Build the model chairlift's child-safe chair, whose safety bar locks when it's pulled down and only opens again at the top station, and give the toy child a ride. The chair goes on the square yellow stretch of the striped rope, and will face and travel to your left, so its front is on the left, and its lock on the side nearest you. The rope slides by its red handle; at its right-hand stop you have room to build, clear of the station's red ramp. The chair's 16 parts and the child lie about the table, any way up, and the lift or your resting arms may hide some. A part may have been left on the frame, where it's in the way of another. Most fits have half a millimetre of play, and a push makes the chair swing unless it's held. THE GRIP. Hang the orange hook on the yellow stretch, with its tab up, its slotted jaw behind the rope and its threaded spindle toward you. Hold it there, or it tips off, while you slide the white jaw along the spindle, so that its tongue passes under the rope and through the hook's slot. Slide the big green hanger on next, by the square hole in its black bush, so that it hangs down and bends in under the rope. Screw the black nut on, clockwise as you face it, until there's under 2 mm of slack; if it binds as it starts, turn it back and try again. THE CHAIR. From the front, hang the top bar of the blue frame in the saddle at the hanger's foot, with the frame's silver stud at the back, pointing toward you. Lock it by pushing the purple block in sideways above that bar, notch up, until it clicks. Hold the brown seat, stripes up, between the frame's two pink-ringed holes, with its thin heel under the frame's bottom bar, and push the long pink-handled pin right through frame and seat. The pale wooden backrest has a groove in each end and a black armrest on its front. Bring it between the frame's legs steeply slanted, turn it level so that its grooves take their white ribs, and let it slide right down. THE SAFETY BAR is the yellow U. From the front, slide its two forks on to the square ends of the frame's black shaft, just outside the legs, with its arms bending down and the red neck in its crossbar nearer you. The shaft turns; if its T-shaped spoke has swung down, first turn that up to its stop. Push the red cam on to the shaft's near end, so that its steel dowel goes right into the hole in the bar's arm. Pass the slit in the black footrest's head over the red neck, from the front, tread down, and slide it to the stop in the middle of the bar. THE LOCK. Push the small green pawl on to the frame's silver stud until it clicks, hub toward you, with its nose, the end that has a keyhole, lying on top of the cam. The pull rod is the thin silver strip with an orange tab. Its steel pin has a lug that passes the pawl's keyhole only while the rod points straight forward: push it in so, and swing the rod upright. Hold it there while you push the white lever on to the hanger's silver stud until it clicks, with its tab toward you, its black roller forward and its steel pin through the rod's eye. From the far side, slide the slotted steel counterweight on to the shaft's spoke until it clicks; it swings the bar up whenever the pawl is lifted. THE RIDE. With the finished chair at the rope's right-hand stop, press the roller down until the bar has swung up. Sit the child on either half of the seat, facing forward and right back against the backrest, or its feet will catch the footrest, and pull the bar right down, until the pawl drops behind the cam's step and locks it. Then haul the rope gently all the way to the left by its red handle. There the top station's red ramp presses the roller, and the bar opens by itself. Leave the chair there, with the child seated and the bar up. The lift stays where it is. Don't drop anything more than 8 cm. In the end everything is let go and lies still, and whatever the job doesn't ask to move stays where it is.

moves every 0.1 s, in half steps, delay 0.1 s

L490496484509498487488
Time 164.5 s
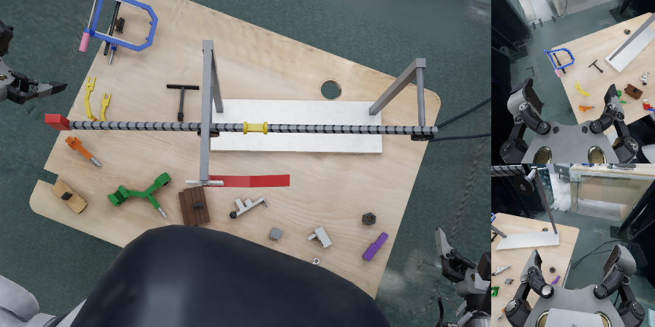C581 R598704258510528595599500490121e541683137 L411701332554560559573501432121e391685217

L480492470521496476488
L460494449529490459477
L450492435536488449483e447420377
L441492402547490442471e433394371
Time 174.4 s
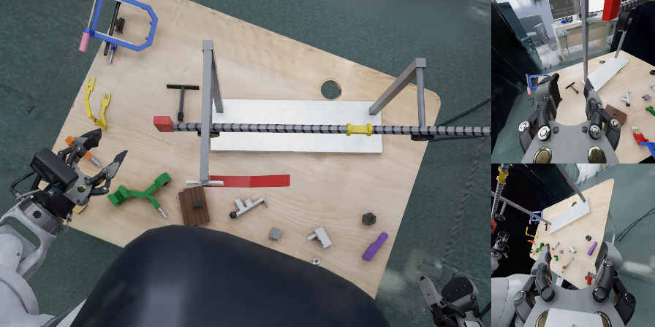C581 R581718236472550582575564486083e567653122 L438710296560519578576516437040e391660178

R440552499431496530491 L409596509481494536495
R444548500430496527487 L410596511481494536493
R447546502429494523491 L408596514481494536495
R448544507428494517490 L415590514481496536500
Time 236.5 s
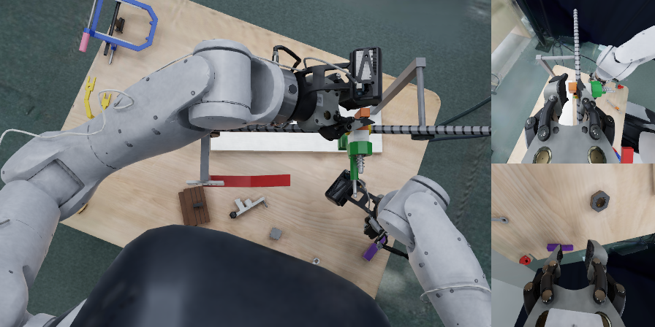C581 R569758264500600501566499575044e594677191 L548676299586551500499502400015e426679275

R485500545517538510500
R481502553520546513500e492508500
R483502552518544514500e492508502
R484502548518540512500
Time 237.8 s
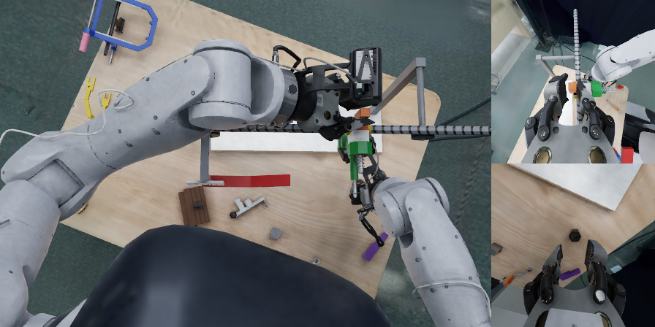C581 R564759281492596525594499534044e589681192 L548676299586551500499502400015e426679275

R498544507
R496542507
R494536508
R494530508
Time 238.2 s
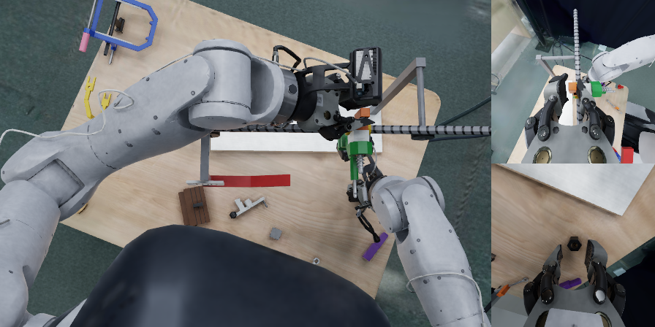C581 R563767283490596525594501534044e587683194 L548676299586551500499502400015e426679275

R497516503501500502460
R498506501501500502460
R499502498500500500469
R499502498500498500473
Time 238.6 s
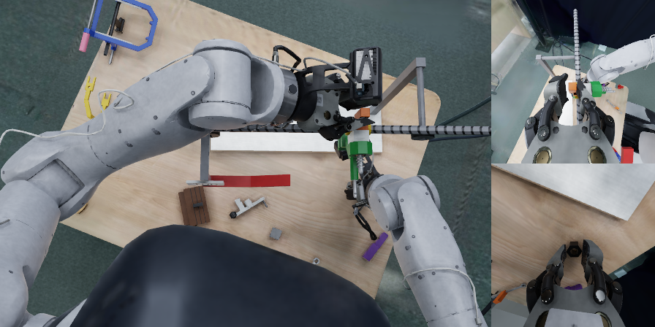C581 R563769283490596525594501534029e586684195 L548676299586551500499502400015e426679275

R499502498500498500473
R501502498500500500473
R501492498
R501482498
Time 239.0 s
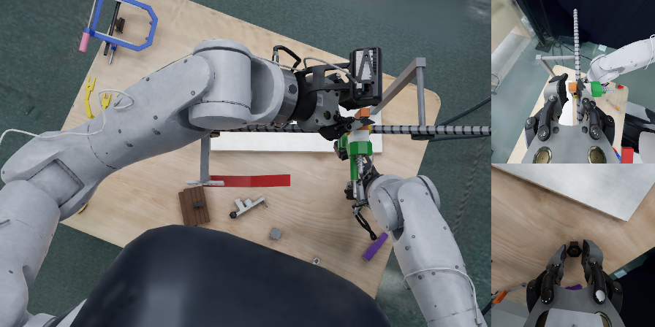C581 R563769283490596525594501534029e586683194 L548676299586551500499502400015e426679275

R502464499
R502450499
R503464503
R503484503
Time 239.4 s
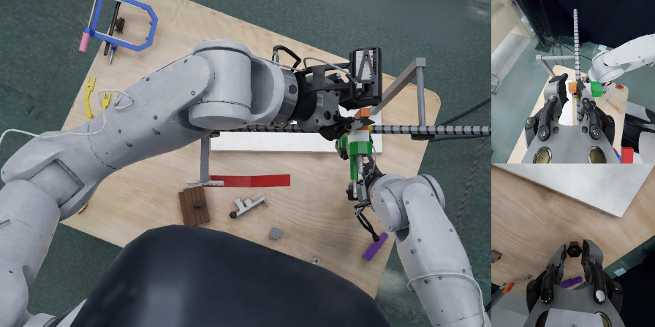C581 R562762283489596525594501534029e588682193 L548676299586551500499502400015e426679275

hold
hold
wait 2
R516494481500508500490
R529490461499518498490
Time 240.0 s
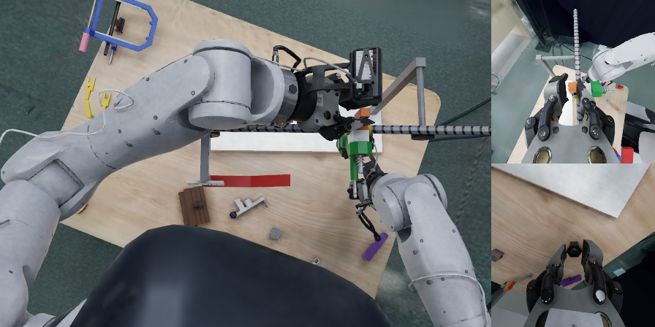C581 R563761282490596526595501532029e589681191 L548676299586551500499502400015e426679275

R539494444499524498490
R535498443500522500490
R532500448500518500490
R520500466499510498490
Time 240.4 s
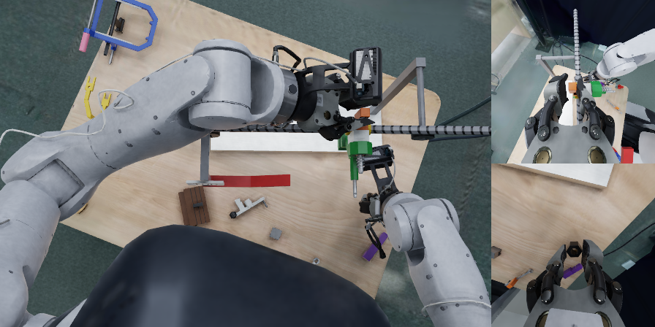C581 R570759273495596527599501517029e592679183 L548676299586551500499502400015e426679275

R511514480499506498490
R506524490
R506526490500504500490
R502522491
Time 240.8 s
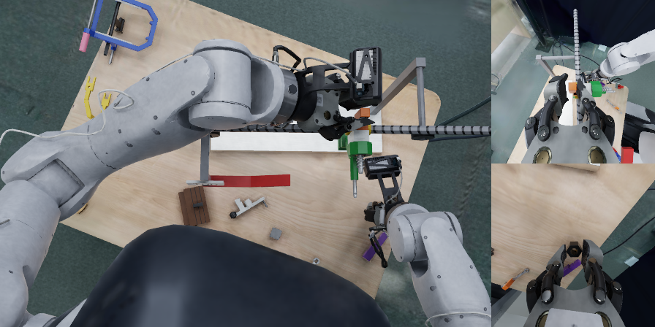C581 R572762270496596528599500513029e593678180 L548676299586551500499502400015e426679275

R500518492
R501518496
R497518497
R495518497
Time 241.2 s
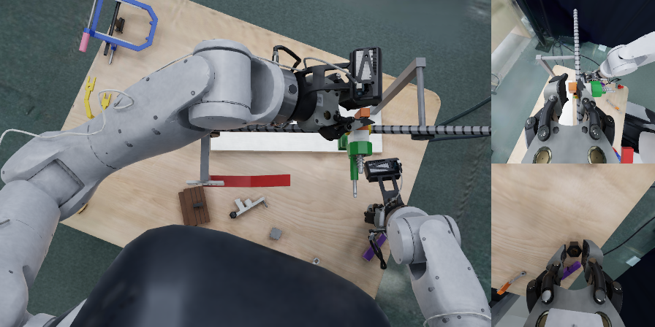C581 R573765269497596528599500512029e592679179 L548676299586551500499502400015e426679275

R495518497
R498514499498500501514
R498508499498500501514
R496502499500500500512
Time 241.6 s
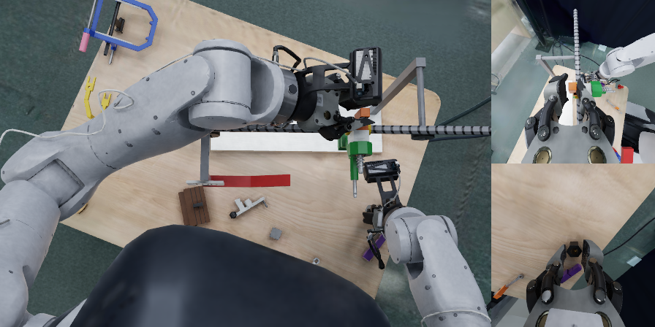C581 R573768269497596528599500512039e591680180 L548676299586551500499502400015e426679275

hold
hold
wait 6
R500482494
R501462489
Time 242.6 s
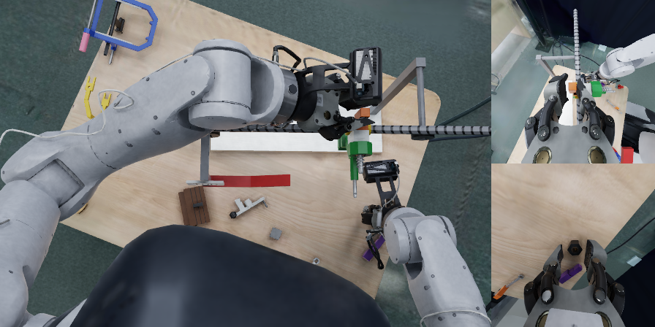C581 R572767269496596528599500512041e592679180 L548676299586551500499502400015e426679275

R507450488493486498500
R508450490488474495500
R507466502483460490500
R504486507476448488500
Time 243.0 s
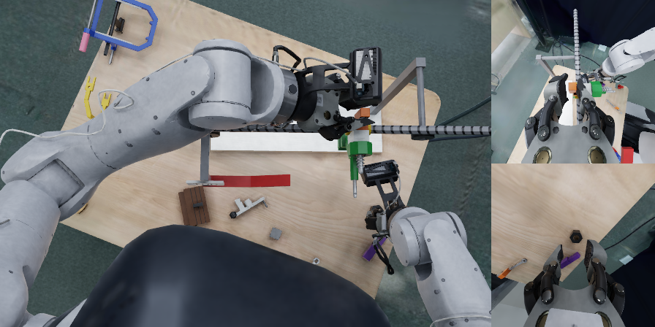C581 R572759265496598518596499530041e594676182 L548676299586551500499502400015e426679275

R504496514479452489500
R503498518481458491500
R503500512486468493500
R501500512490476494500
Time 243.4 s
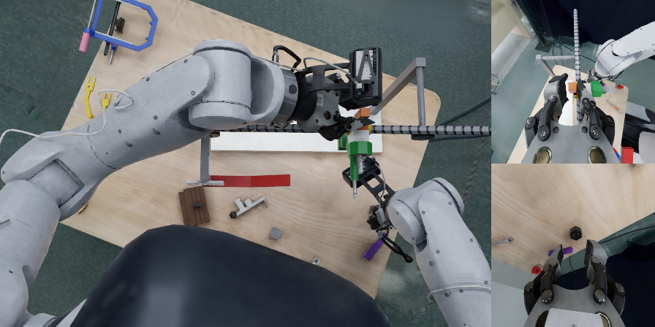C581 R572759267499600503582500558041e594676191 L548676299586551500499502400015e426679275

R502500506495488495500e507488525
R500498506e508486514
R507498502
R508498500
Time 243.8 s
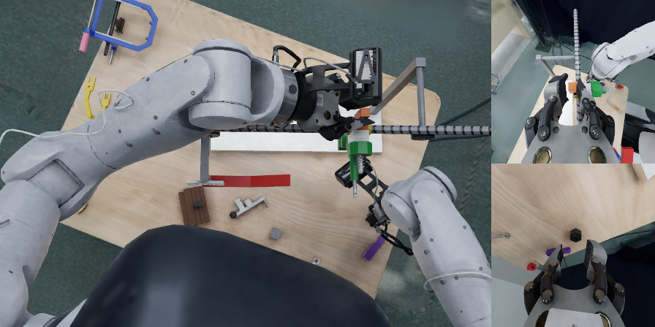C581 R572759268500600501578499562041e594675195 L548676299586551500499502400015e426679275

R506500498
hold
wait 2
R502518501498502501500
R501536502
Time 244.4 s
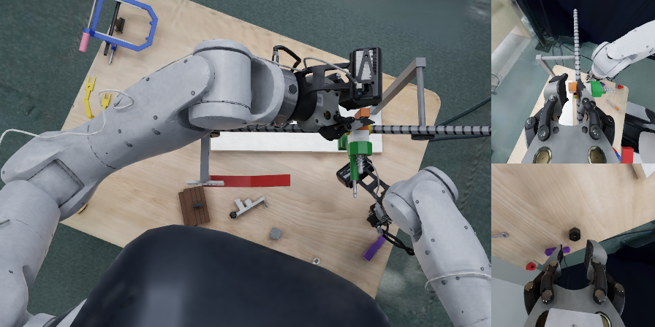C581 R573760268501600500579500561041e594675196 L548676299586551500499502400015e426679275

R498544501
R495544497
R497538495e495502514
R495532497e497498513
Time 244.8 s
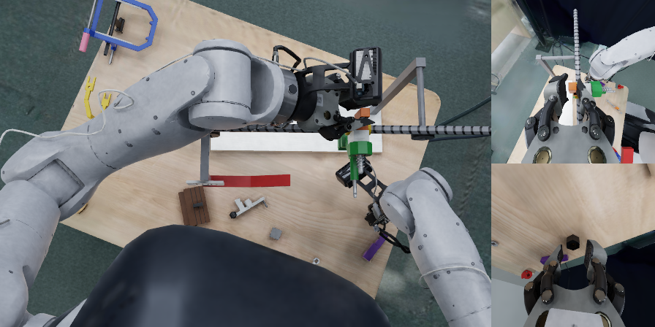C581 R572768268500600500579500561041e592677197 L548676299586551500499502400015e426679275

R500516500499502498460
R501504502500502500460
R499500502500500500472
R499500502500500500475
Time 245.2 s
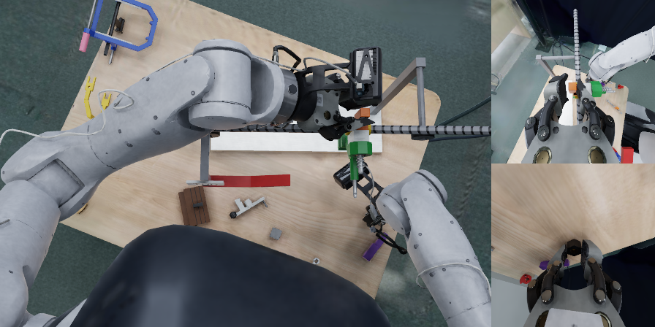C581 R573770268501600499580500561026e592677198 L548676299586551500499502400015e426679275

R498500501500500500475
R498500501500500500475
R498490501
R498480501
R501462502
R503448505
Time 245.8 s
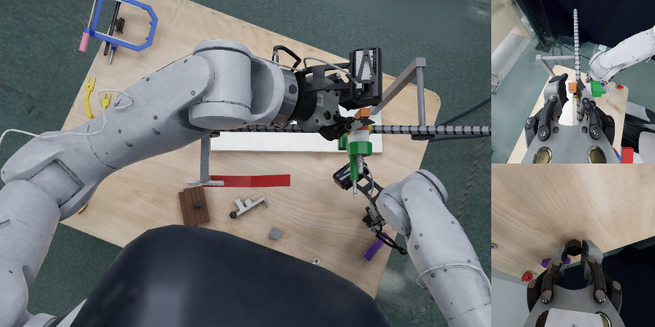C581 R572767267501600499579500561026e593676198 L548676299586551500499502400015e426679275

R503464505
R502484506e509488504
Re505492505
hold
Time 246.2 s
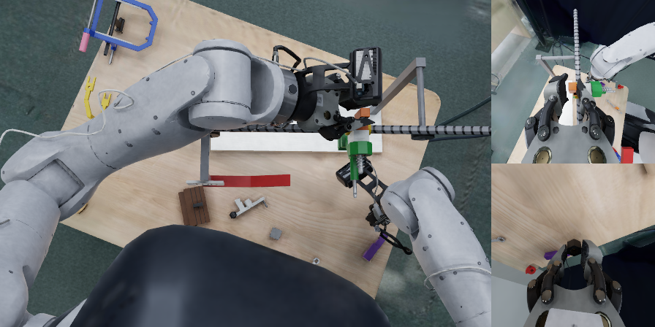C581 R573762268501600499580500560026e595674197 L548676299586551500499502400015e426679275

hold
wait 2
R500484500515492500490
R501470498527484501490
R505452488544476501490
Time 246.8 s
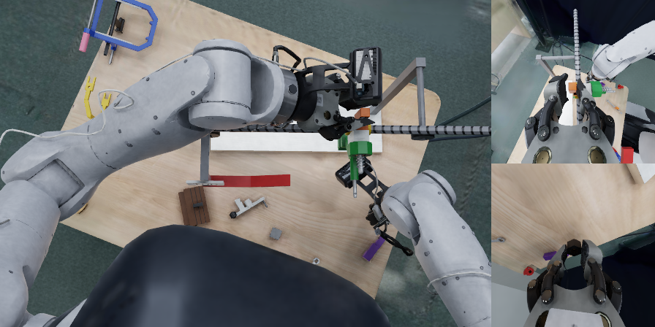C581 R572759269500600510576494565026e598670191 L548676299586551500499502400015e426679275

R507438486556470500490
R505420478564468498490
R502408475567468497490
R495392472571472494490
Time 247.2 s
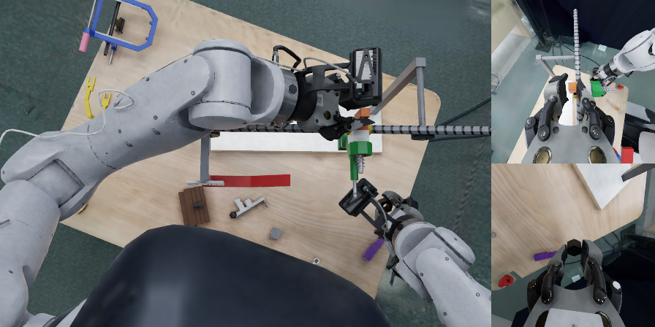C581 R571742270492583555561460569026e606655173 L548676299586551500499502400015e426679275

R489382472572478491490
R478378473568486490490
R473378476564492491490
R462378483560496493490
